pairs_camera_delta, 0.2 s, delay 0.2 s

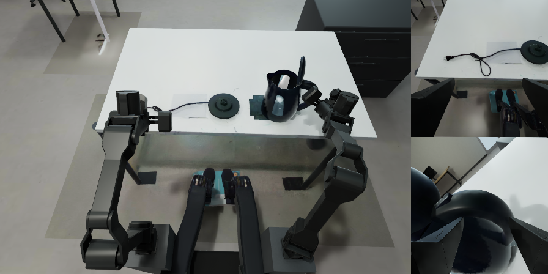R 441 -162 967, -7 -62 78, 77 46 44, 57. L -194 -67 794, 2 -29 96, 100 2 -1, 86. Camera 900, -1 -53 -85

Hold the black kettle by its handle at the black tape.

R: position x=+8 y=-1 z=+5 rotation rx=-7.3 ry=+8.9 rz=-13.1 | L: position x=+0 y=+0 z=+0
